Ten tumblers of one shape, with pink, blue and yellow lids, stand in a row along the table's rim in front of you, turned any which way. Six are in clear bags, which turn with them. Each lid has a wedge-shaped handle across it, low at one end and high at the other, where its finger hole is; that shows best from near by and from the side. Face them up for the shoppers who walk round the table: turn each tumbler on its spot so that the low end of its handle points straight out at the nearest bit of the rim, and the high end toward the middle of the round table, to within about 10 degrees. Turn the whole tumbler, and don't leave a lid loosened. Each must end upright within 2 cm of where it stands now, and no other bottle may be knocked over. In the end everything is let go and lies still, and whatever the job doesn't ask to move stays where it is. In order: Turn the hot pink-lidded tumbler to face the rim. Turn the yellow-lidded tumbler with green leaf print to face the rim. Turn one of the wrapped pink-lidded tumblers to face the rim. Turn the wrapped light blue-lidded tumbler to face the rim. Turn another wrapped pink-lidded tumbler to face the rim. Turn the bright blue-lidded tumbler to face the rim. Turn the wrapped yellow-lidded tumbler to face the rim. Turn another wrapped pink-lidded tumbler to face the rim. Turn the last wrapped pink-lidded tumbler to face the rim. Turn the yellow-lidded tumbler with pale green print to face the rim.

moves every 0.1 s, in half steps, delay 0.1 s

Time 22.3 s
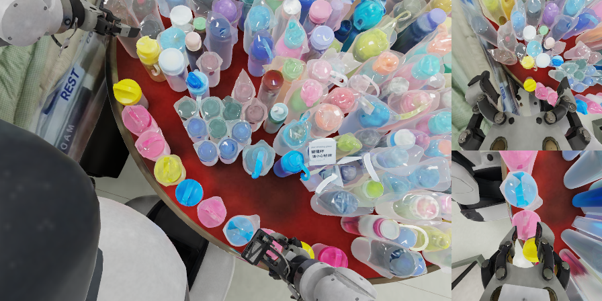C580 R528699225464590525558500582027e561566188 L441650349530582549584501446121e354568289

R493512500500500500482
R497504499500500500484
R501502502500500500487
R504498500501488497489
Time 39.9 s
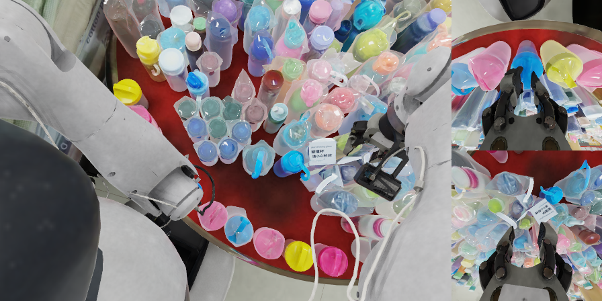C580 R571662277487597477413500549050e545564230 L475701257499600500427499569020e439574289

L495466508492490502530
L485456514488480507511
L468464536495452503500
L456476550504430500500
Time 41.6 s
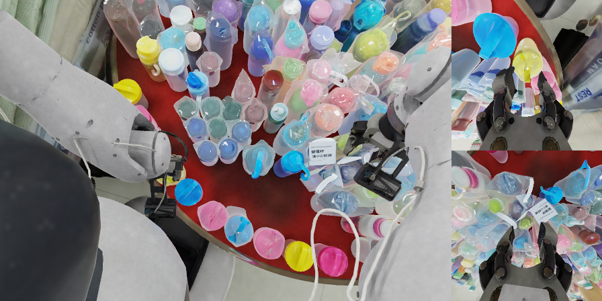C580 R571662277487597477413500549050e545564230 L462700272500600499400500501034e425569296

L498524501501500502482
L498514501501500502482
L501506502500500500484
L501502502500500500487
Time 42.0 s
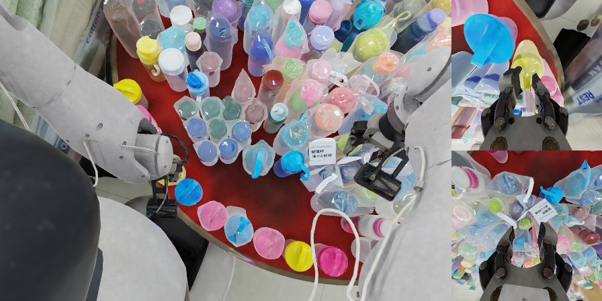C580 R571662277487597477413500549050e545564230 L462702272500600500400500501014e427571296

L499498503500512500489
L498494504500524500494
L498496504500554500494
L499498503500580500494
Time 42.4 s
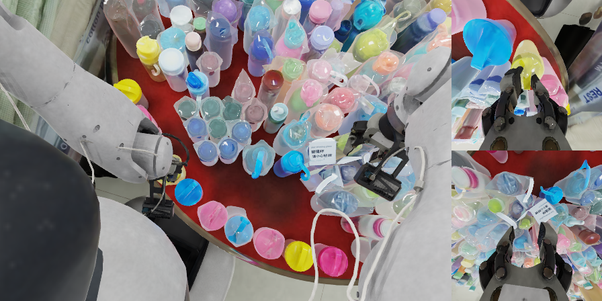C580 R571662277487597477413500549050e545564230 L462702272500600499405500530014e427571295

L499500503502588499490
L499498503503588501490
L497500502501562502490
L499502503501538502490
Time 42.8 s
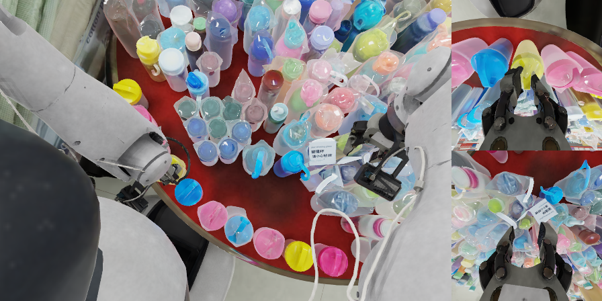C580 R571662277487597477413500549050e545564230 L461702272499600499433500574014e429569293

L499502503500518500490
hold
hold
hold
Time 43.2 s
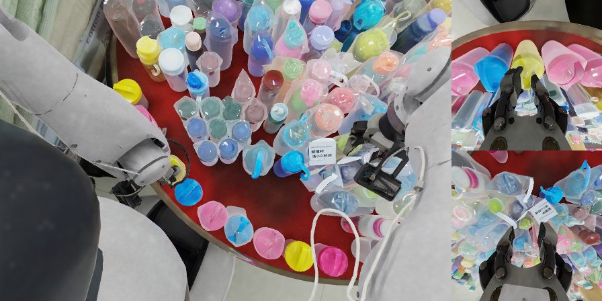C580 R571662277487597477413500549050e545564230 L461702272499600499437500577014e430568292

hold
L501490502502500499537
L501482502502500499537
L491468512500500500530
L481458526500500500510
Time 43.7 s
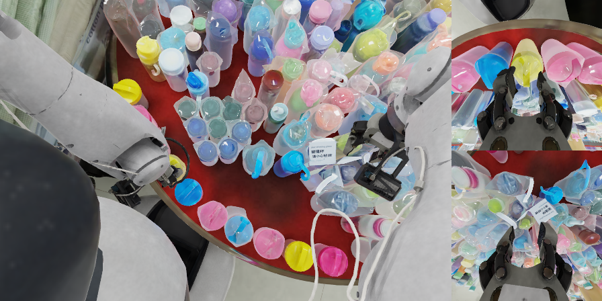C580 R571662277487597477413500549050e545564230 L460697274500600500437500578049e425564292

L454466563
L433480590500502500500
L440496578
L461504552
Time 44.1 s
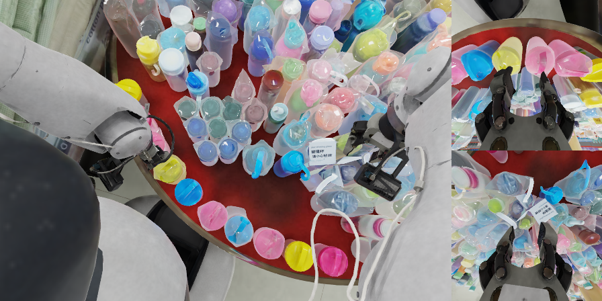C580 R571662277487597477413500549050e545564230 L450694287500600499438500579050e417560292

L483506522
L495502510
hold
hold
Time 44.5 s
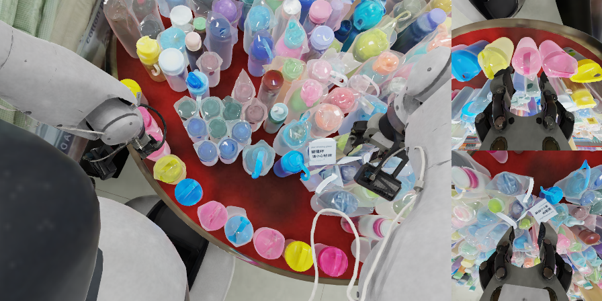C580 R571662277487597477413500549050e545564230 L449695289500600500438500578049e416560293

L501514502502500499491
L503528501503502501491
L499536498501502502482
L499536498498502501482
L497526499498500501482
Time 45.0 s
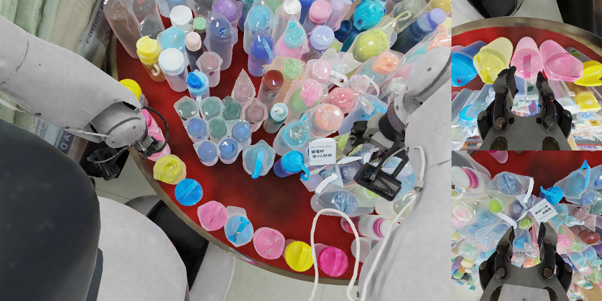C580 R571662277487597477413500549050e545564230 L449701290500600500438500579027e418563295

L499514498500500500482
L499506498500500500484
L499502498501500502487
L500500496501484502489
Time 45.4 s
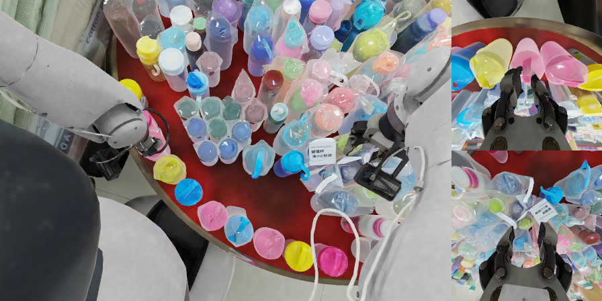C580 R571662277487597477413500549050e545564230 L449702290500600500437500577014e418565297

L501496495501470502494
L501498495499434498494
L501500495499404498494
L500500493497394499490e469522526
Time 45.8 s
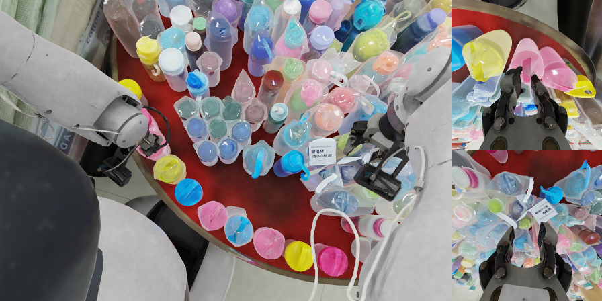C580 R571662277487597477413500549050e545564230 L449701289499600501406499534014e415567299

L504500491497394499490e478518518
L503500498499394498490
L503500498499394498490
L502500499500394500490
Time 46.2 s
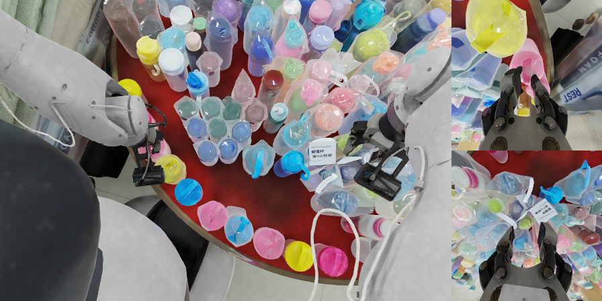C580 R571662277487597477413500549050e545564230 L449701289500600500406500466014e410571303

L501500497500394500490
L501500497498396501490
L500500496497396499490
L502500496499394498490
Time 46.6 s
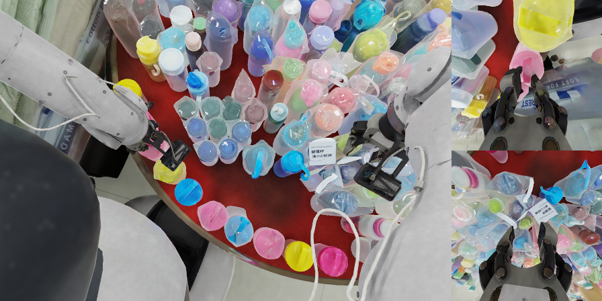C580 R571662277487597477413500549050e545564230 L450701290501600501468501405014e404575306

L500500493497394499490
L498500489496396500490
L501500490497396499490
L504502491497424499490
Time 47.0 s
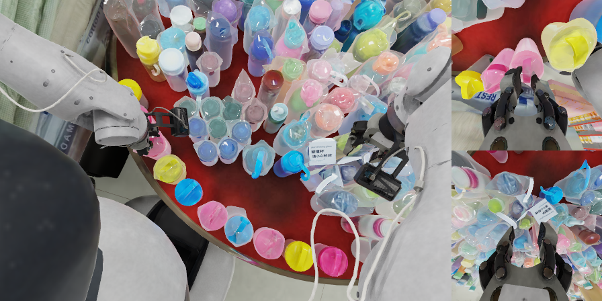C580 R571662277487597477413500549050e545564230 L449701290500600501540501409014e397582310

L503502489496454498490
L503502493499480498490
L503500493e504496500
L503500493e508492498
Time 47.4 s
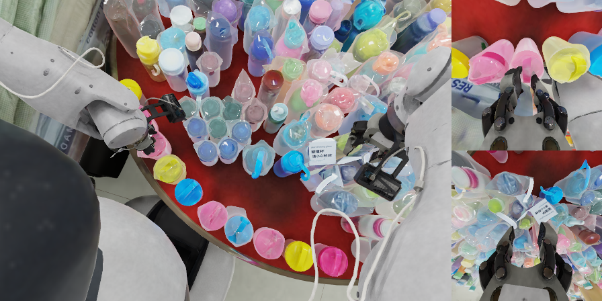C580 R571662277487597477413500549050e545564230 L450702290501600501554501416014e394586311

L500500496
hold
hold
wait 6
L500492500498500501537
